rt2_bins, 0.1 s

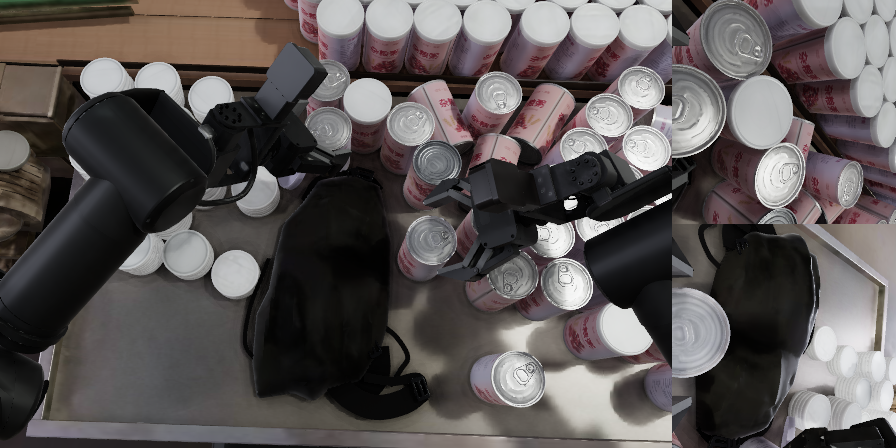R 362 -118 102, -12 69 -71, 98 17 0, 85. L 507 31 101, 46 -54 -70, -76 -65 0, 87. Camera 164 3 794, 29 1 -96, 4 -100 0

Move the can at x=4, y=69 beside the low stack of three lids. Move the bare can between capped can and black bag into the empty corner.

0 128 128 127 128 128 128 62 129 128 128 128 128 128 58
